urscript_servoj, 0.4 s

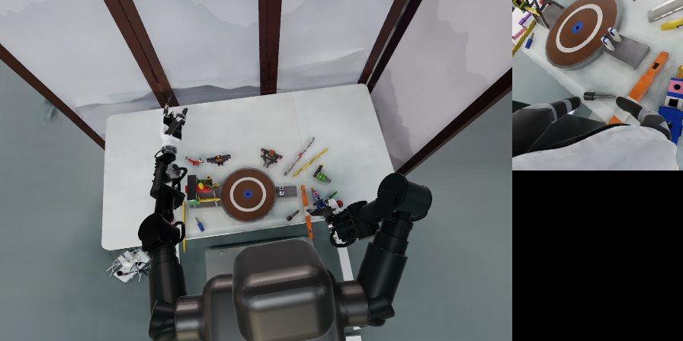R joints 105 -29 -56 125 68 -43 28, 318 -193 100, 30 74 -60, 59 -64 -49, 35, tips -31 127 185, -36 177 193, -34 130 137, -57 133 135, -75 133 133. L joints -62 6 -39 -13 -14 -13 -12, 678 258 292, 57 -42 71, 79 52 -32, 92, tips 55 103 187, 57 208 184, 48 129 136, 70 130 131, 89 132 128. Camera 40 19 1244, 36 -2 -93, -8 -100 -2
servoj([1.8256, -0.5045, -0.9810, 2.1781, 1.1907, -0.7472, 0.4918]) # right
rq_move(157) # right
set_thumb([-0.031, 0.127, 0.185]) # right
set_index([-0.036, 0.177, 0.193]) # right
set_middle([-0.034, 0.130, 0.137]) # right
set_ring([-0.057, 0.133, 0.135]) # right
set_little([-0.075, 0.133, 0.133]) # right
servoj([-1.0844, 0.1107, -0.6868, -0.2264, -0.2445, -0.2312, -0.2144]) # left
rq_move(0) # left
set_thumb([0.055, 0.103, 0.187]) # left
set_index([0.057, 0.208, 0.184]) # left
set_middle([0.048, 0.129, 0.136]) # left
set_ring([0.070, 0.130, 0.131]) # left
set_little([0.089, 0.132, 0.128]) # left

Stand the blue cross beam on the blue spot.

servoj([1.8709, -0.4411, -1.0526, 2.1930, 1.2862, -0.7383, 0.5356]) # right
rq_move(164) # right
set_thumb([-0.031, 0.126, 0.185]) # right
